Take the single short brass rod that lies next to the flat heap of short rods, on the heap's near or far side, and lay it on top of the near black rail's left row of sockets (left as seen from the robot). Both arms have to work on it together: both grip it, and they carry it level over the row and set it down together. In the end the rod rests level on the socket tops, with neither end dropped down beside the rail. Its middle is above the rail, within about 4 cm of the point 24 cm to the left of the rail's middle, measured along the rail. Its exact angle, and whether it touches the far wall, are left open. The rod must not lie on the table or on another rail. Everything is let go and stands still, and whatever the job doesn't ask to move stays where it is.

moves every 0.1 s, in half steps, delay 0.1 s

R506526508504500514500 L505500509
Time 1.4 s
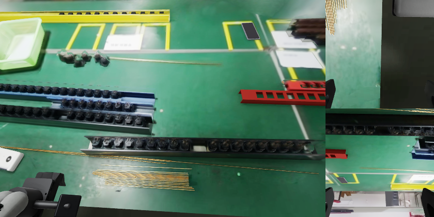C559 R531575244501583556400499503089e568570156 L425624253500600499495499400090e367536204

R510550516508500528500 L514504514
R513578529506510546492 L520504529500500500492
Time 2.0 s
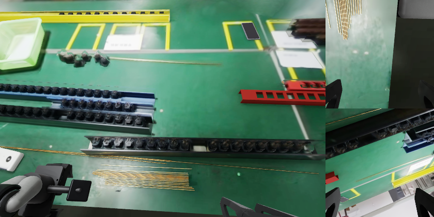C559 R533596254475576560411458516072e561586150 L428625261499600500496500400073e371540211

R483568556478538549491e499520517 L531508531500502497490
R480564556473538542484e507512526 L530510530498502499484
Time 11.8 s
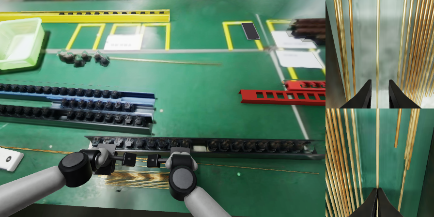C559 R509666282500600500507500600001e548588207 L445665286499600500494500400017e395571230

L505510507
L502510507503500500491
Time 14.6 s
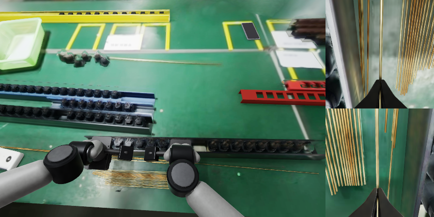C559 R509650284500600500507500600001e551581210 L445649289499600501493501400002e392562231

R467470571e458472557 L475466565
R466492576503496503499e450478557 L475492565
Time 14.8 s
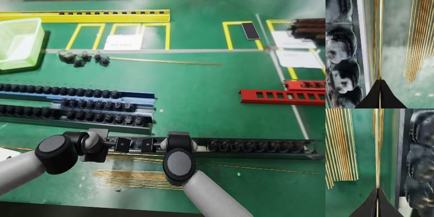C559 R506646290500600499508501600001e548579215 L442644294500600501493501400002e392559232

R475506565 L478512552
R478518549 L484522538499498502499
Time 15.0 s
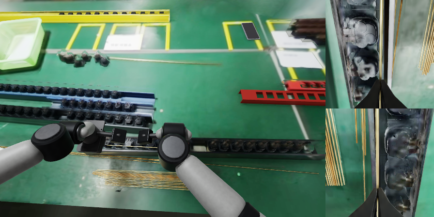C559 R503645296500600499507501600001e544577220 L440644301500600502494502400002e394559233

R487520528 L492524519
R493516515 L496520507
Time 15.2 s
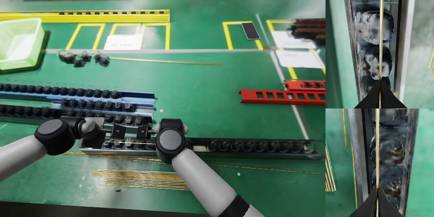C559 R502648300500600498506502600001e540578222 L438647304499600501494501400002e396560234

R495510509e495494506 L497514503
R495508509e495490506 L499512502
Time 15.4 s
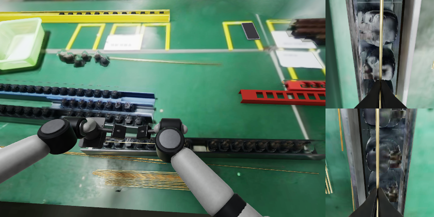C559 R502650300499600499506501600001e539577223 L438648304499600501494501400002e396561234

R500500510 L497506503
R496500507 L497504503
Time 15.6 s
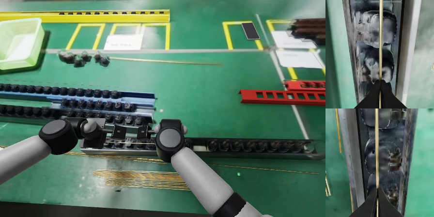C559 R502650300499600499506501600001e539577223 L438648304499600501494500400001e397561234

R496500507 L497504503
R498500506 L497502503
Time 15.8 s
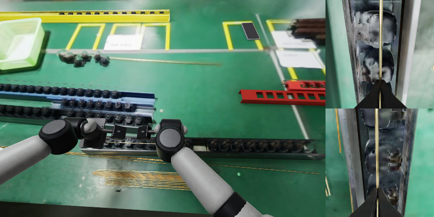C559 R502650300500600499506501600001e539577223 L438648304499600500494500400001e397561234

R496498507
R496498507 L497502503
R498500506
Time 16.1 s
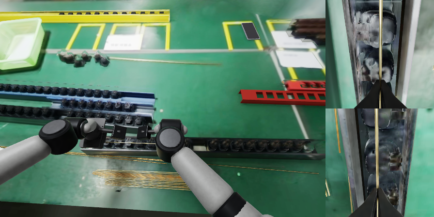C559 R502650301500600499506501600001e539577223 L438648304499600501494501400001e397562234

R497500503
hold
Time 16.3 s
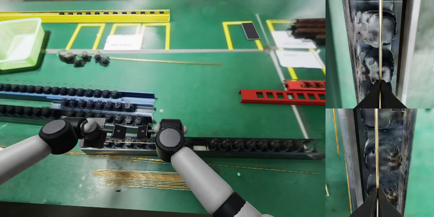C559 R502650301500600500506500600001e539577223 L438648304499600501494501400001e397562234

hold
hold
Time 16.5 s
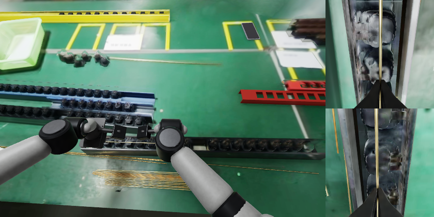C559 R502650301500600500506500600001e539577223 L438648304499600501494501400001e397562234

R498500499500500500515 L500500500500500500514
R498500499500500500515 L500502500500500500514
R498500499500498500512 L500500500500500500512
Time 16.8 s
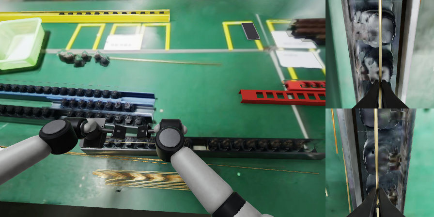C559 R502650301500600500506500600009e539577223 L438649304499600501494501400008e397562234

hold
L500496503
